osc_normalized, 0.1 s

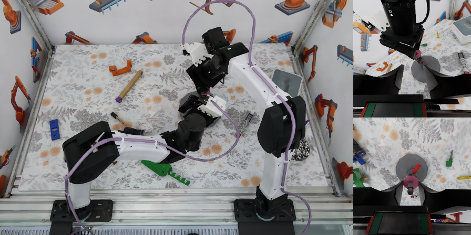R 407 -107 161, 33 36 -87, 73 -68 0, 46. L 325 -87 184, 95 -29 -7, -29 -87 -41, 59. Camera -177 -3 948, 50 -1 -87, 0 -100 1

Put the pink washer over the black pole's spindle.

[-0.004, 0.002, -0.004, -0.015, 0.003, 0.001, 1.00, 0.000, 0.000, 0.000, 0.000, 0.000, 0.000, -0.30]
